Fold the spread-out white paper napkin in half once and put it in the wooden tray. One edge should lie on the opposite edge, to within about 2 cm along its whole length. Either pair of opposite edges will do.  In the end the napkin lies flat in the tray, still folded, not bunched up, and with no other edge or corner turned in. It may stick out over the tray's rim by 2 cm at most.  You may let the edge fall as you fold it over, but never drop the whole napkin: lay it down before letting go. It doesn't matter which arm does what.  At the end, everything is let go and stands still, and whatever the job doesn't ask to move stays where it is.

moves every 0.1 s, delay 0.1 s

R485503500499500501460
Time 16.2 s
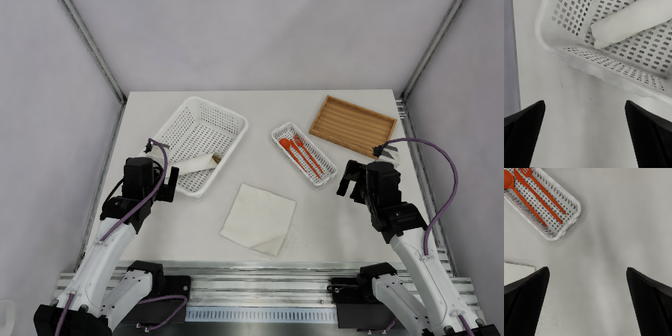C561 R572707348506563578597516480085 L422710352488564576595530491085

R471506499498501502460
R458509499497502503460
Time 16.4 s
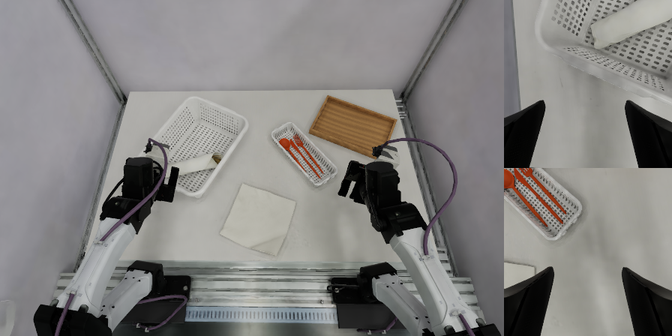C561 R570708348504563578597516481061 L422710352488564576595530491085

R469505500498505503484
R473501502499508503489
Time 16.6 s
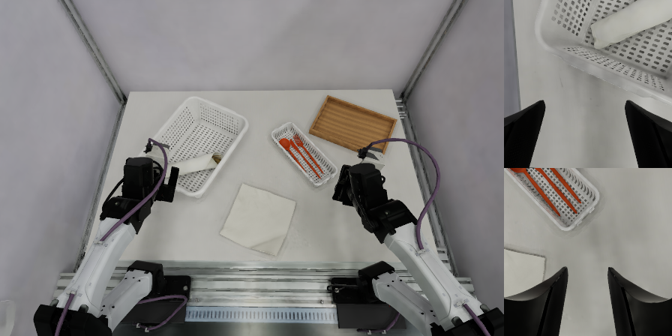C561 R561711347500566575598516485039 L422710352488564576595530491085

R472495504502510504500
R464494506502509504500
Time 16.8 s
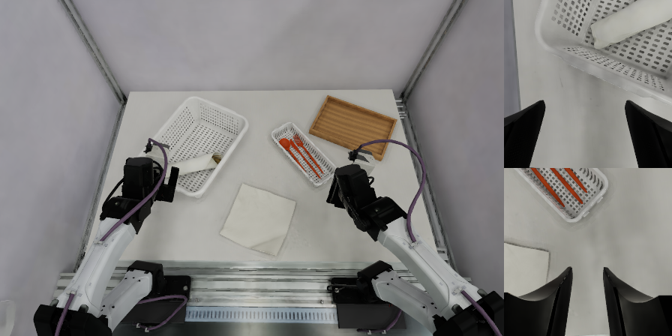C561 R557714346501569573597516483032 L422710352488564576595530491085

R469493506502508504500
R471494507502509504500
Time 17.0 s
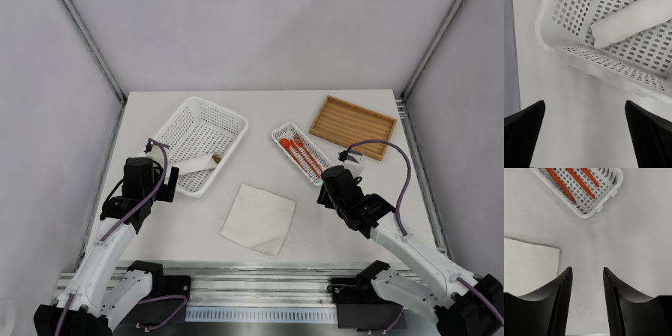C561 R550715346501570571597516483032 L422710352488564576595530491085

R469493506502510505500
R460495505502508505500
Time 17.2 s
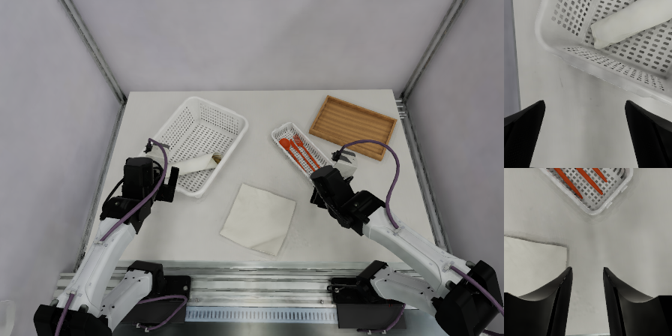C561 R546716346502571571597517481032 L422710352488564576595530491085

R467494505502507504500
R469495506502508504500
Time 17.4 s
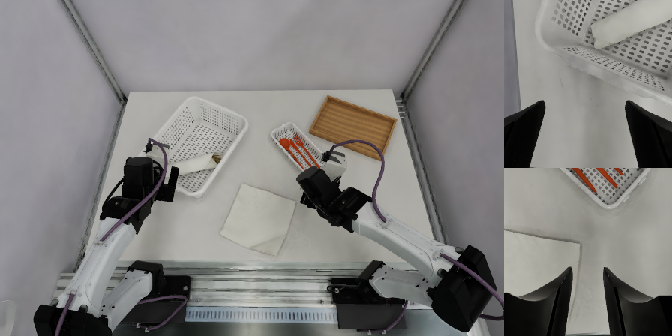C561 R539717345501572569596518480032 L422710352488564576595530491085

R468495506502509504500
R459496505502508504500
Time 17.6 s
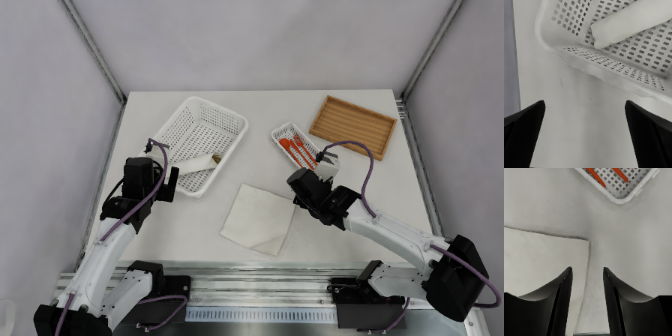C561 R535718346501573569596519478032 L422710352488564576595530491085

R467496504502507504500
R468497504501507504500
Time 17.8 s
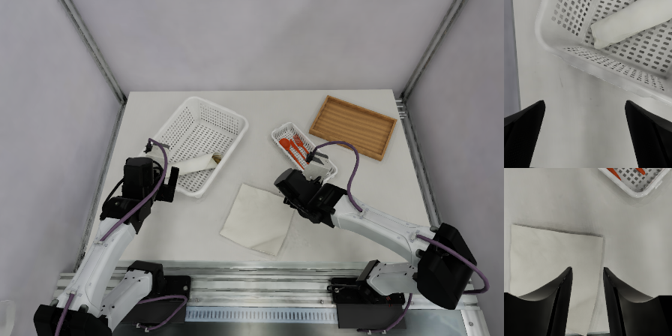C561 R528719345501574568595520477032 L422710352488564576595530491085

R468496505501507504500
R459497505501506504500
